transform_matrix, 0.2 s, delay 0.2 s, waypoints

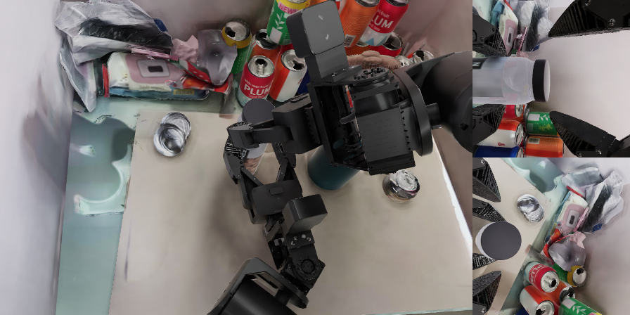R 462 77 205, 53 28 -80, 46 -89 0, 92. L 477 76 139, 98 19 1, 19 -98 0, 58. Camera 154 203 706, 42 -15 -89, -7 -99 14
right matrix: 0.713 0.455 0.533 0.462 0.363 -0.890 0.275 0.077 0.600 -0.003 -0.800 0.205; gripper: 0.092
left matrix: -0.007 0.194 0.981 0.477 0.000 -0.981 0.194 0.076 1.000 0.002 0.006 0.139; gripper: 0.058

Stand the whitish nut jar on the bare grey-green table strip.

right matrix: 0.710 0.457 0.536 0.464 0.367 -0.889 0.273 0.077 0.601 0.003 -0.799 0.305
left matrix: -0.005 0.196 0.981 0.476 0.000 -0.981 0.196 0.076 1.000 0.001 0.005 0.139; gripper: 0.053
